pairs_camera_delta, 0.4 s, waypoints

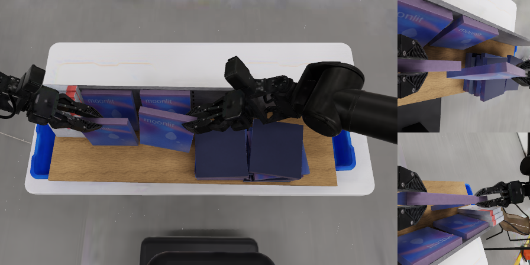R -24 -26 727, -84 19 50, 13 -83 54, 19. L -273 -28 782, 76 28 58, -2 91 -41, 18. Camera 1002, 0 -30 -95

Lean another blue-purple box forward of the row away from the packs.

R: position x=-16 y=+0 z=+34 rotation rx=+5.5 ry=+2.8 rz=-5.8 grip=-19 | L: position x=+0 y=+0 z=+0 grip=-18
